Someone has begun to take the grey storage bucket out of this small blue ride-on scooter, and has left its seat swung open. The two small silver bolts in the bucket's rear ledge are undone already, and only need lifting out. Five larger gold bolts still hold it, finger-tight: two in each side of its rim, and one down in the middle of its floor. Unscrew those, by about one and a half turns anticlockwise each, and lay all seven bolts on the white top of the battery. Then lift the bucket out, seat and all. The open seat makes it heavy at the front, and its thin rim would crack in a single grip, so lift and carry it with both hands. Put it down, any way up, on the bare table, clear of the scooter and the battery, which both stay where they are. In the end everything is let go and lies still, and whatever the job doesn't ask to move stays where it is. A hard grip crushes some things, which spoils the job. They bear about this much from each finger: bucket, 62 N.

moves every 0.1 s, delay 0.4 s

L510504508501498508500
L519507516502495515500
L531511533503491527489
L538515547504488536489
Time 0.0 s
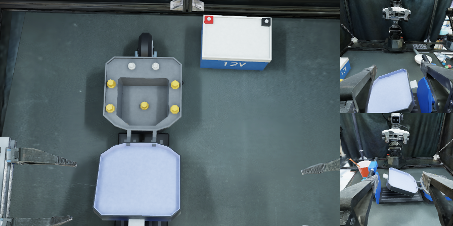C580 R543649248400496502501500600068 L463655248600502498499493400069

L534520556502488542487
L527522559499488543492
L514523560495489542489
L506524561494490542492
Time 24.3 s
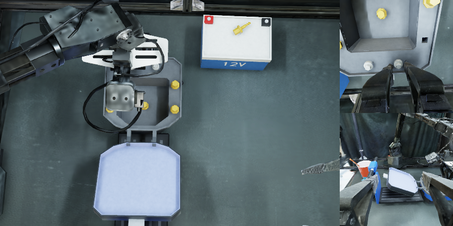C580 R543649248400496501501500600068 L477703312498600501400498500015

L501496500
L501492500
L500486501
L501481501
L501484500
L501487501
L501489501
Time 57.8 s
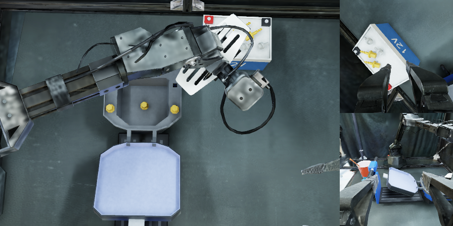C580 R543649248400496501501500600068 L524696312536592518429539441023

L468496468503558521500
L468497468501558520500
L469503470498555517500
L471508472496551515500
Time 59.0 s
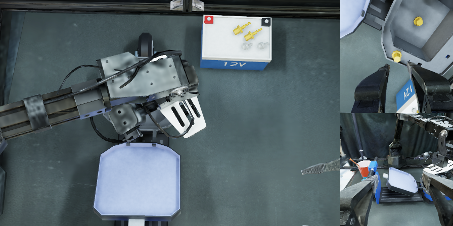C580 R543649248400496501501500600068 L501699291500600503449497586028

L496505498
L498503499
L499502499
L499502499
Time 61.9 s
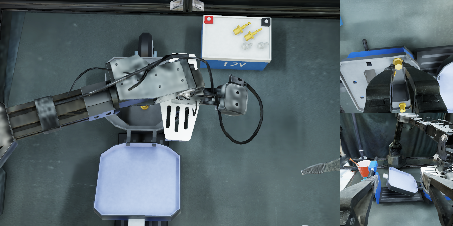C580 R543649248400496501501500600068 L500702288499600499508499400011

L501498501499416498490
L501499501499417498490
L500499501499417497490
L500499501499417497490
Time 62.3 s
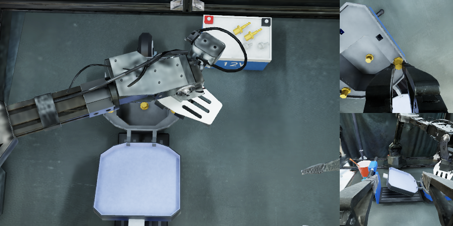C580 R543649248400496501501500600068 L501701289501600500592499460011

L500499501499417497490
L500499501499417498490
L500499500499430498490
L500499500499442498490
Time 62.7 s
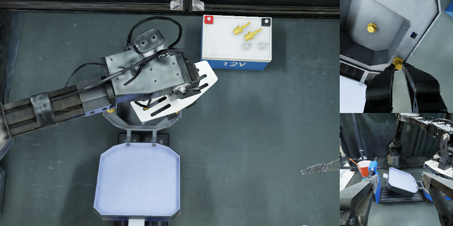C580 R543649248400496501501500600068 L501701290501600502578499562011

L499500500500467499516
L500499500500486499516
L500499500500497500513
hold
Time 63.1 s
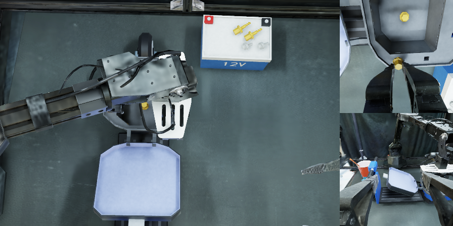C580 R543649248400496501501500600068 L500701290499600502492498600011

L500498501
hold
hold
L501498501501520500500
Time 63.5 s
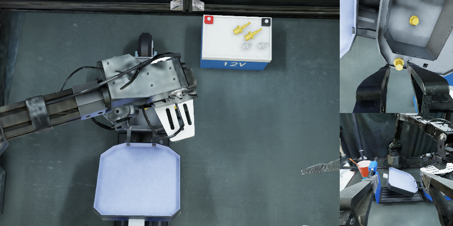C580 R543649248400496501501500600068 L500701290499600502473498596025

L501498501501540500500
L501499501502566500500
L501499502502581501500
L500499503502588501500
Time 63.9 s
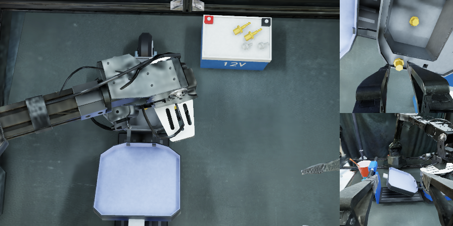C580 R543649248400496501501500600068 L500701290499600502476498597026

L500500504502589502500
L500499506502590501500
L501498506502590501500
L501497506502590501500
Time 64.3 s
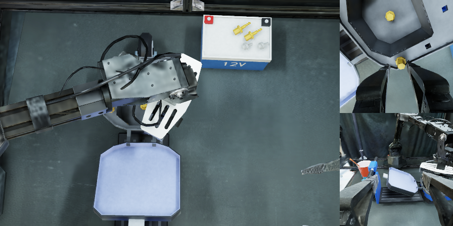C580 R543649248400496501501500600068 L501702289500600502558498581026

L501498506502590501500
L502498505502590501500
L503498503502590500500
L503497502502590500500
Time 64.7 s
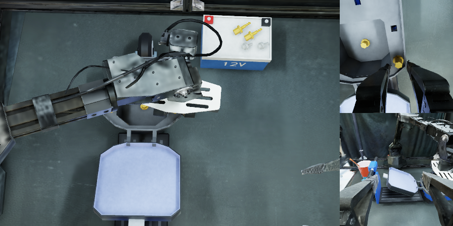C580 R543649248400496501501500600068 L501702288501600499597499477026

L504496502502591500500
L503497501502578500500
L502497500501564500500
L501497500501536499500
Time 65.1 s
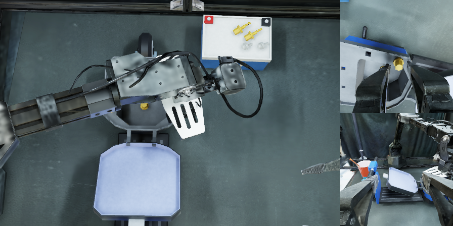C580 R543649248400496501501500600068 L500702289499600498517498401026

L500496500501514499500
L500496500500503499500
L500495499
L500495500
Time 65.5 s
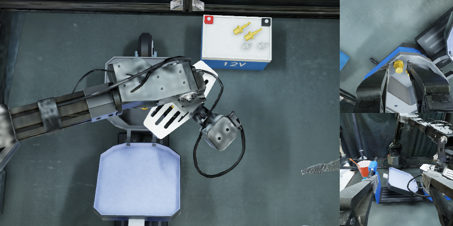C580 R543649248400496501501500600068 L500703289497600499431497428026

L500495500
L500495500
L500496500
L500497500
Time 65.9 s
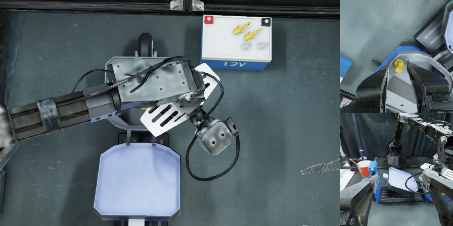C580 R543649248400496501501500600068 L500703289497600499426497432026

hold
hold
hold
hold
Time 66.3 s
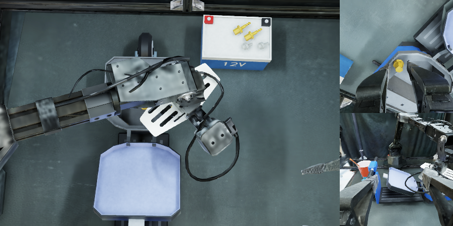C580 R543649248400496501501500600068 L500702289497600499426497433026

hold
L500500501501500500474
L500501500500500500474
L500500501500500500487
L500500500500500500490
L500499500500500500490
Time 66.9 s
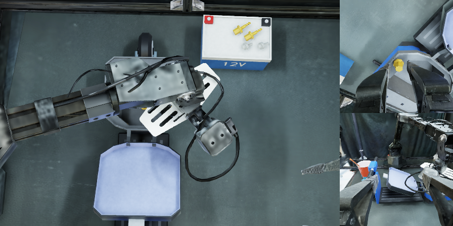C580 R543649248400496501501500600068 L500702289498600499426498433019

L500500500500499500490
L500500501500482500490
L500500501500465499490
L500499500499445499490
L501499500498432498490
L501500501498425498490
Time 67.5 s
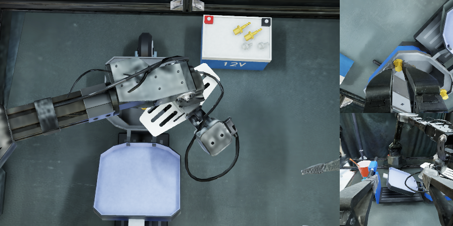C580 R543649248400496501501500600068 L500702289498600499428498431011

L501500500498423499490
L501500500498423499490
L501500500498423499490
L501500500498424499490
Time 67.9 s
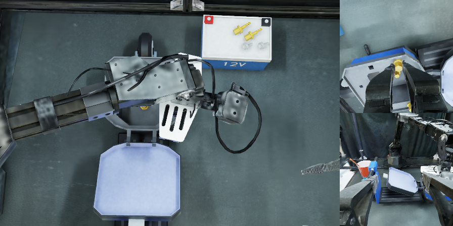C580 R543649248400496501501500600068 L501701289500600499491499400011

L501500500498424499490
L501500500498424499490
L501499499499424498490
L501499499499424498490
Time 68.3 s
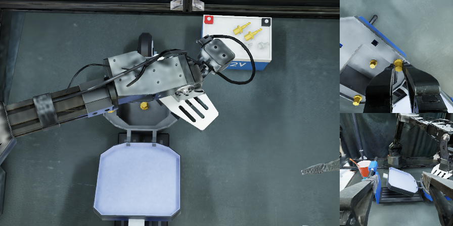C580 R543649248400496501501500600068 L501701289501600500579499439011

L501500499499424498490
L501500499499424498490
L502500499499424498490
L501500500499435499490
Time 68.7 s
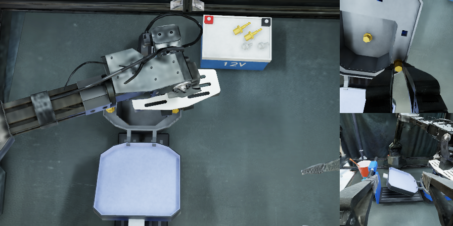C580 R543649248400496501501500600068 L501701290501600501594499534011

L501500500500447499490
L502498500500470499490
L502496499501488499490
L501491499
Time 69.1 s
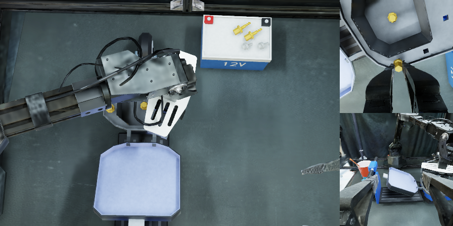C580 R543649248400496501501500600068 L500701290500600502525499597011

L501488499
L502490500
L502494500
L502496500
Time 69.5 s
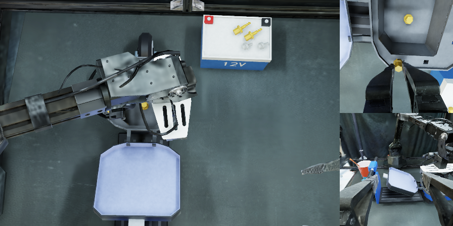C580 R543649248400496501501500600068 L500701290499600502489498599011

L502497500
L502497500
L502497500
L502498500
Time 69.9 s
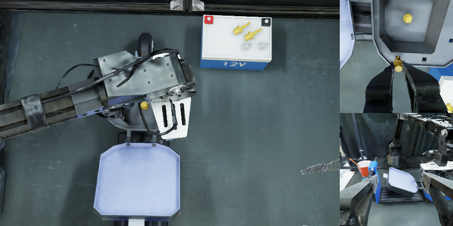C580 R543649248400496501501500600068 L500698290499600502489498599011

hold
hold
hold
hold
L501492501500502500490
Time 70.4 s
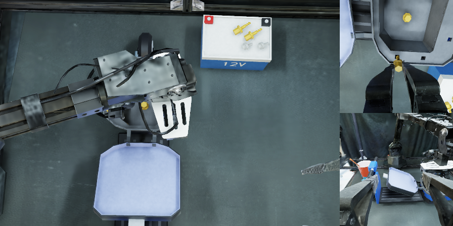C580 R543649248400496501501500600068 L500698290500600503488497599011

L500484501500503500490
L505480509504525497490
L510479516507547494490
L514484523511559493490
L514491529514561493490
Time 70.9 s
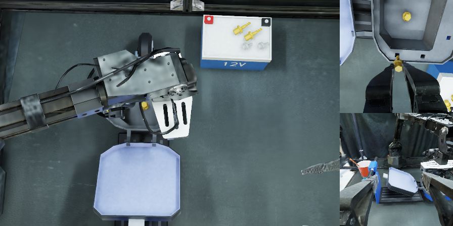C580 R543649248400496501501500600068 L500696290500600503489497599011

L514495531518561495490
L514496532520561495490
L514498533523560497490
L514500535525559498490
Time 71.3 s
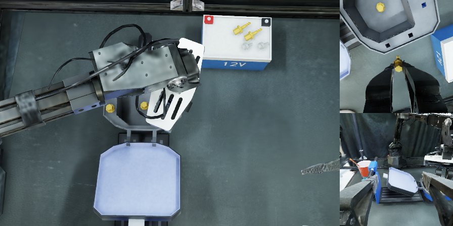C580 R543649248400496501501500600068 L505691294510599507546489588011

L515503540528557499490
L517506543531556500490
L520511553536552499490
L522516560540549499490
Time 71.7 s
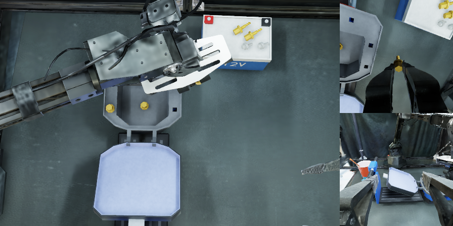C580 R543649248400496501501500600068 L512689303527595515592470524011

L521524559538541499490
L519531556535533499490
L511534536521519499490
L503533520510507499490
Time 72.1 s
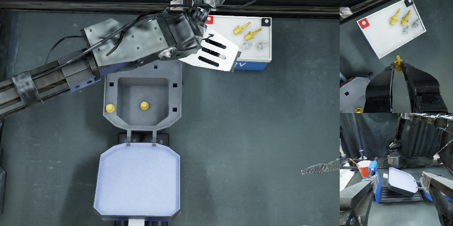C580 R543649248400496501501500600068 L520688316546585525579473445011

L499524507503501500490
L497516504
L497511502
L497511502
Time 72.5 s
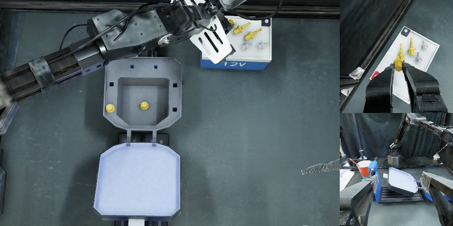C580 R543649248400496501501500600068 L527695331561572534552496414011

L497510502
L497510502
L498507502
L498505502
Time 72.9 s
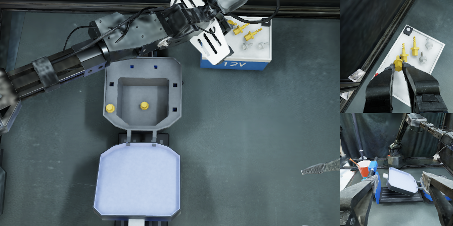C580 R543649248400496501501500600068 L528698332561571535551498414011

L498503502
L498501503
L499500502
hold
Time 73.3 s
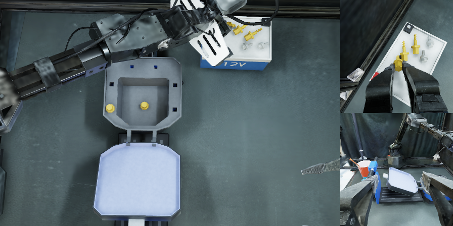C580 R543649248400496501501500600068 L527700331561571534551498414011

hold
hold
hold
hold
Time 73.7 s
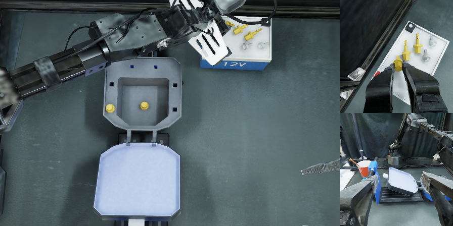C580 R543649248400496501501500600068 L527700332561571535551498414011

hold
L501500499500501500514
L500500500500500500513
L500500500500500500511
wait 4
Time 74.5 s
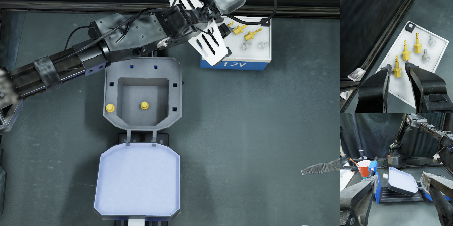C580 R543649248400496501501500600068 L527700332561571534551498414022

L498492499501502501500
L497483498502503503500
L485480487511519515500
L474474478521534524500
L465476470524544529500
L462485464524548532500
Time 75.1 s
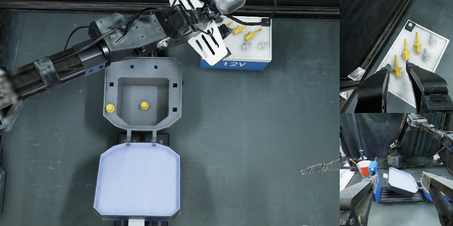C580 R543649248400496501501500600068 L526701332560573534550499413023

L461491461522552532500
L462492460520554531500
L462493461517555529500
L460494461515556528500
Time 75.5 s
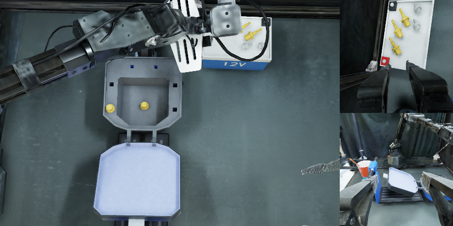C580 R543649248400496501501500600068 L515697326550582529506530405023

L459495461512557526505
L460496461509558525505
L460498460506559524500
L460499460504560523500
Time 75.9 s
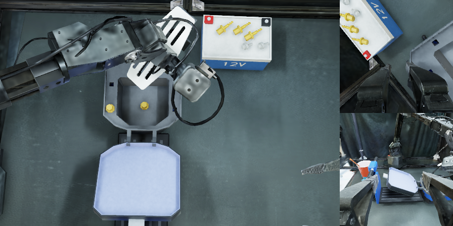C580 R543649248400496501501500600068 L501695315534592521432540438023

L459499459502561521500
L458500459500562520500
L461506463497557517500
L465513466495551515500
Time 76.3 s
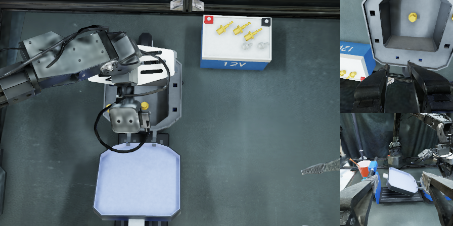C580 R543649248400496501501500600068 L485693305519597513402518508027

L478521477496530509500
L489526486497513505500
L497524491498504502500
L499522493499502502500
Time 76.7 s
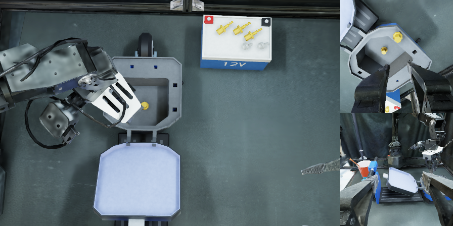C580 R543649248400496501501500600068 L471693294504600505433499574027

L499517494498502502500
L498512494498502503500
L498508494498501503500
L498508493498501503500
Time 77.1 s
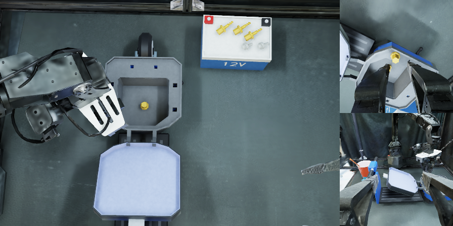C580 R543649248400496501501500600068 L468699292501600503447498585027

L498507494498501503500
L498507494498502503500
L498505495
L499504497
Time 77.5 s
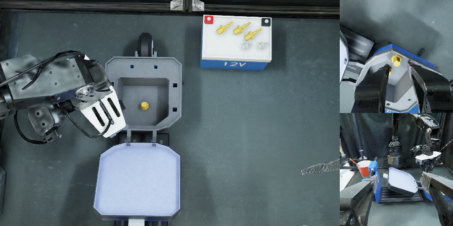C580 R543649248400496501501500600068 L468701291501600503447498585027

L500502498
hold
hold
hold
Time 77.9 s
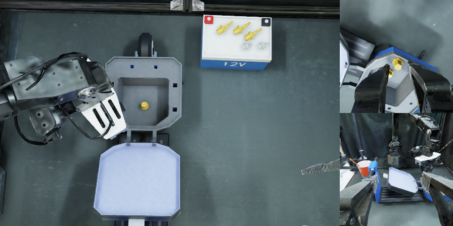C580 R543649248400496501501500600068 L467702290499600502448498585028

hold
L500498500
L500497500
L500497501
L501497501
L501497501
L501497501
L501497501
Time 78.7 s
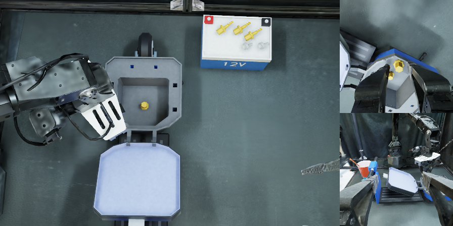C580 R543649248400496501501500600068 L467703290498600501448498586028

L501497501
L501497501
L501497501
L502497501
L501498501
L501498500
L502498501
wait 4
L500500500500500500472
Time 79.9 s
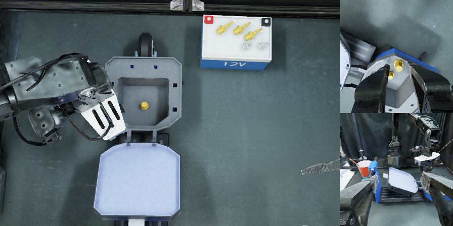C580 R543649248400496501501500600068 L467702290498600502449498586028

L500500500500500500472
L500500500500499500485
L500501500500500500490
L500500500500500499490
L500500500500500500490
L499500500500481500490
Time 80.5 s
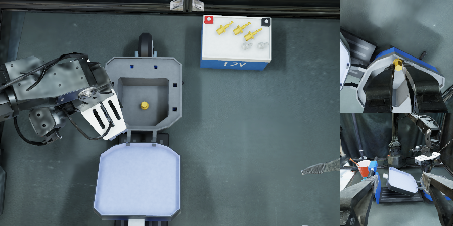C580 R543649248400496501501500600068 L467702290499600502449498586011

L500500500499462499490
L500500500499439499490
L500500500499424499490
L500499499499417498490
L500500500498417499490
L500500500498417499490
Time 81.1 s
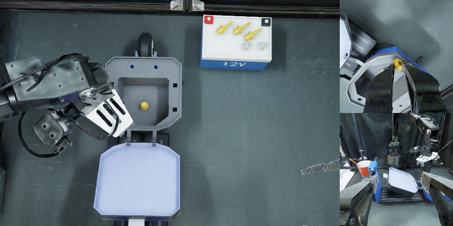C580 R543649248400496501501500600068 L467702290498600501424498565011

L499500500498416499490
L499500500498416499490
L499500500498416499490
L499500500498416499490
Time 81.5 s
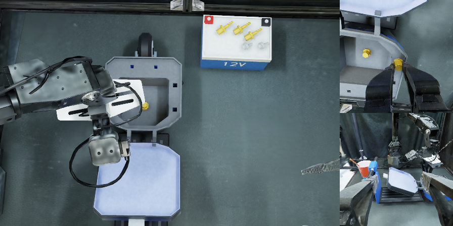C580 R543649248400496501501500600068 L468702289499600500406499466011

L499500500497415499490
L498500500497415499490
L499500499497415498490
L499500499497416498490
